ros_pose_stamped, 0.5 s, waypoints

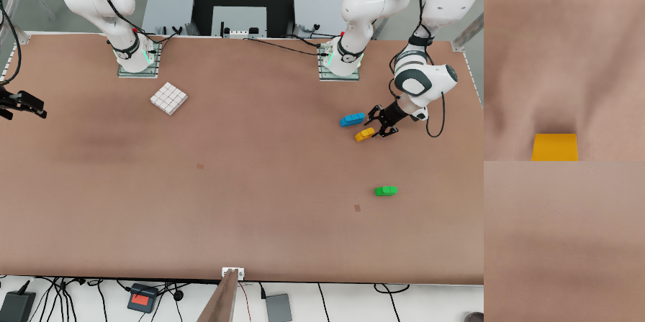R 549 -568 437, -4 -2 -100, 6 -100 2, 89. L 377 604 42, 13 -32 -94, 92 40 0, 60. Camera 880 34 1037, -33 -1 -94, -2 100 0
right_pose: {position: {x: 0.5486, y: -0.5677, z: 0.4365}, orientation: {x: 0.999, y: 0.031, z: -0.022, w: 0.008}}
right_gripper: {position: 0.0894}
left_pose: {position: {x: 0.3767, y: 0.6036, z: 0.0420}, orientation: {x: 0.540, y: 0.823, z: -0.097, w: 0.145}}
left_gripper: {position: 0.0599}

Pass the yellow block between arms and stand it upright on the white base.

left_pose: {position: {x: 0.3858, y: 0.5990, z: 0.0293}, orientation: {x: 0.543, y: 0.821, z: -0.098, w: 0.146}}
left_gripper: {position: 0.0602}
